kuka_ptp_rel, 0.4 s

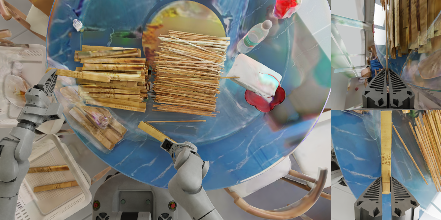R joints 67 -33 -135 -82 69 -57 44, 550 -254 67, 0 0 -100, 85 -52 0, 29. L joints 4 36 36 -70 41 7 -33, 872 278 145, 89 -12 -44, -43 5 -90, 4. Camera 667 -175 1007, 6 -1 -100, 1 -100 1

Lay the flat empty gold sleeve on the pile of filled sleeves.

R: PTP_REL {A1 2.77, A2 0.45, A3 0.08, A4 -1.28, A5 -1.46, A6 0.20, A7 1.25}
R: GRIP(26.1)
L: PTP_REL {A1 4.84, A2 3.28, A3 -2.77, A4 -11.30, A5 0.67, A6 8.71, A7 -5.47}
L: GRIP(0.7)
